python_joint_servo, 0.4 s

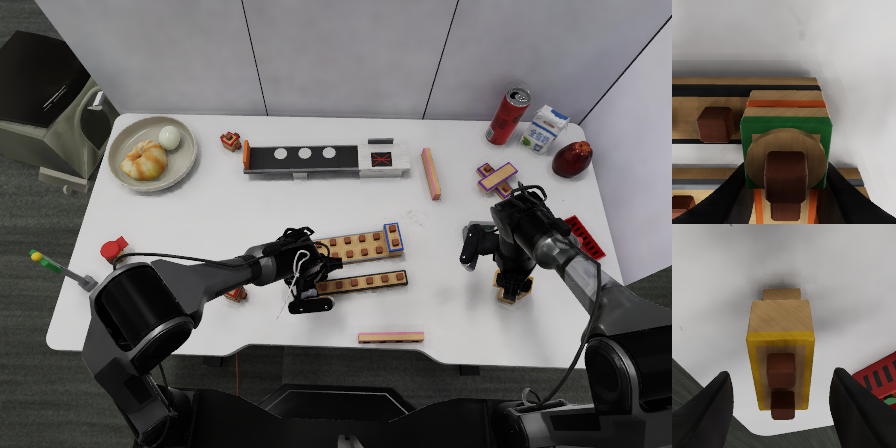R joints 11 94 -56 -19 69 -50, 250 -318 110, -12 -32 -94, 95 -32 -1, 49. L joints -46 108 -60 15 41 113, 265 80 36, 18 4 -98, -17 98 0, 31. Camera 2 0 859, 42 3 -91, 4 -100 -1
right.servo_j([0.201, 1.647, -0.981, -0.340, 1.209, -0.877])
right.gripper.move(0.049)
left.servo_j([-0.798, 1.877, -1.041, 0.266, 0.713, 1.979])
left.gripper.move(0.031)

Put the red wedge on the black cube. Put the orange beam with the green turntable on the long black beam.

right.gripper.move(0.050)
left.servo_j([-0.790, 1.906, -1.028, 0.260, 0.698, 1.975])
left.gripper.move(0.000)
